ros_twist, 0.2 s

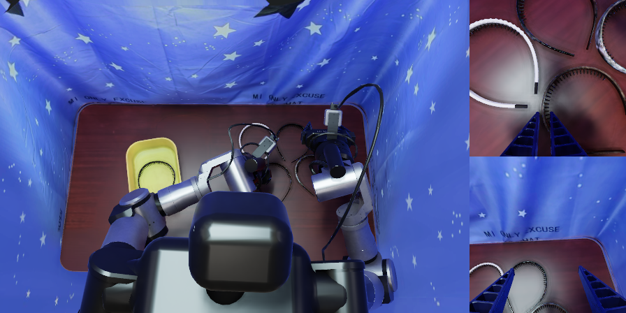R 468 -260 221, 82 0 -57, 0 -100 0, 79. L 388 -86 41, 37 -29 -88, -62 -79 0, 15. Camera -12 -23 1339, 32 1 -95, 3 -100 0

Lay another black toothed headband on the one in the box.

right_twist: {linear: {x: 0.000, y: 0.002, z: 0.000}, angular: {x: 0.00, y: 0.00, z: 0.00}}
right_gripper: {position: 0.078}
left_twist: {linear: {x: 0.004, y: 0.006, z: 0.002}, angular: {x: 0.02, y: -0.02, z: 0.00}}
left_gripper: {position: 0.016}
